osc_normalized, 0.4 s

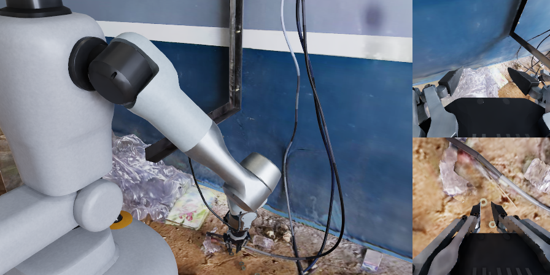R 432 -220 14, 22 21 -95, 72 -70 1, 22. L 424 328 587, 79 -22 -57, -28 -96 -2, 92. Camera -478 -712 955, 75 50 -42, 56 -83 0

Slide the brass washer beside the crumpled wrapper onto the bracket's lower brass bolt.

[-0.022, 0.023, -0.002, 0.000, 0.000, 0.000, 0.48, 0.000, 0.000, 0.000, 0.000, 0.000, 0.000, -1.00]
